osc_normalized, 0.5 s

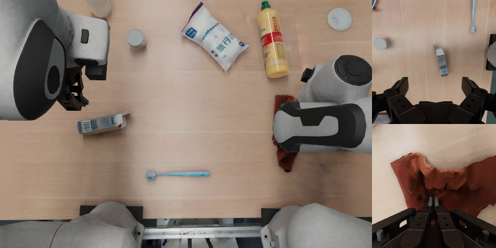R 301 -257 36, -9 0 -100, -36 -93 3, 1. L 323 248 311, -1 1 -100, -100 1 1, 85. Camera 124 38 905, 19 1 -98, 2 -100 -1

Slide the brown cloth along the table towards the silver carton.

[0.008, 0.466, -0.001, -0.018, -0.066, 0.013, 1.00, 0.000, 0.000, 0.000, 0.000, 0.000, 0.000, -1.00]
